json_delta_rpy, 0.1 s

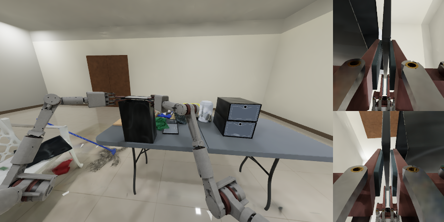R 776 121 332, 83 55 -3, -6 3 -100, 8. L 795 305 336, 69 -72 -6, 6 -3 100, 8. Base. Camera 98 1 457, 96 1 -28, 2 -100 1

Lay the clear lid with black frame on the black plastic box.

{"right": {"position": {"x": 0.5, "y": 2.7, "z": 0.5}, "grip": 0.00}, "left": {"position": {"x": 0.4, "y": 2.7, "z": 0.6}, "grip": 0.00}}
